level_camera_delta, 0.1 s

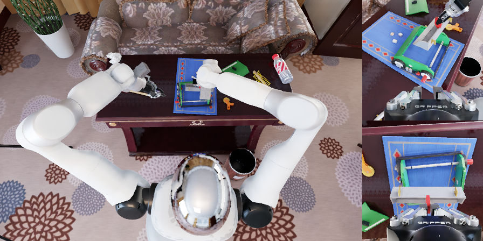R 104 889 670, -1 87 50, -100 -4 3, 8. L -86 882 607, 50 82 28, 48 0 -88, 23. Camera 1054, 0 89 46, 100 -1 0

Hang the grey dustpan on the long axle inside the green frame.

R488509501500495501492 L500500500500500500501
